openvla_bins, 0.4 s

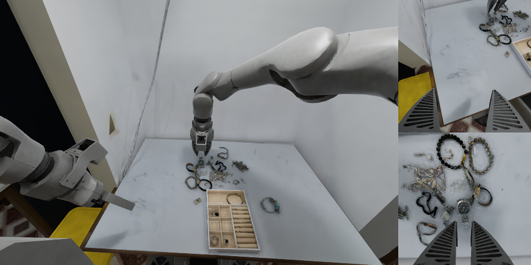R 11 102 800, -1 66 75, -100 -5 3, 31. L -256 200 483, 13 57 81, 93 21 -30, 119. Base. Camera 577, 2 -85 -53

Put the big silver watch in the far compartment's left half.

127 123 136 130 121 123 66 128 128 128 128 128 128 252 128 128 128
